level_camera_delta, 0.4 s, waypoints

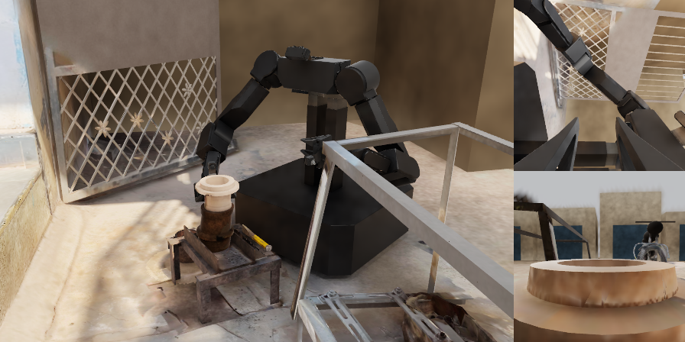R -133 601 1458, 23 -39 -89, -97 0 -25, 98. L 161 463 1525, -74 -4 68, -2 -100 -8, 37. Base. Camera 989, 0 34 94, 100 0 0

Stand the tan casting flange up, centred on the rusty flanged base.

R480520540504501501502 L500499500499500502501 B500500504
